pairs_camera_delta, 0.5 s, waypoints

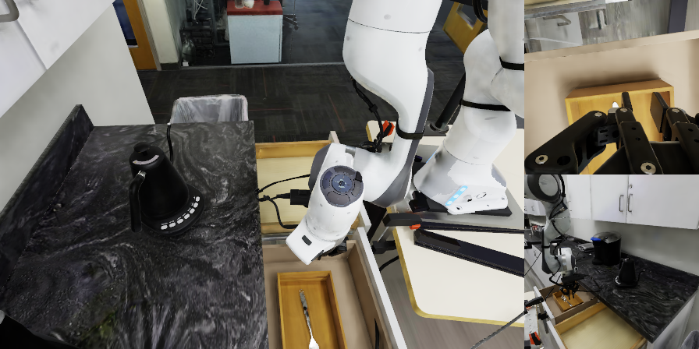R 136 211 720, 2 56 82, 100 6 -7, 24. Camera 847, 0 -68 -74

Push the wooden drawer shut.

position x=+23 y=-80 z=+52 rotation rx=-1.3 ry=+8.9 rz=+7.4 grip=-5
